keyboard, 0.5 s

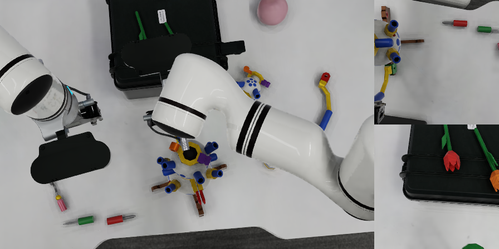R -26 806 240, -7 97 24, 97 2 22, 32. L -180 744 209, -2 99 12, -96 1 -29, 43. Camera 977, 0 96 27, 100 0 0

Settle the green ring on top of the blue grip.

R> d2 s1 i1 q6 l1 z13
